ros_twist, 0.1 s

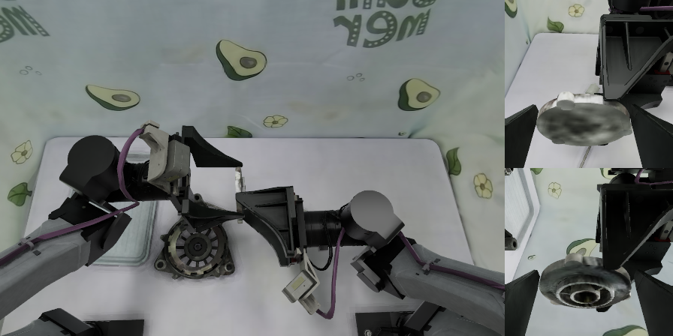R 199 3 198, -1 100 -1, 1 1 100, 87. L 229 17 224, 1 -100 0, -100 -1 4, 85. Camera 52 -5 728, 38 -1 -92, -3 -100 0

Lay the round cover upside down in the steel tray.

right_twist: {linear: {x: -0.020, y: -0.067, z: 0.001}, angular: {x: 0.00, y: 0.00, z: 0.00}}
right_gripper: {position: 0.087}
left_twist: {linear: {x: 0.002, y: 0.012, z: 0.011}, angular: {x: -0.02, y: 0.07, z: 0.00}}
left_gripper: {position: 0.072}
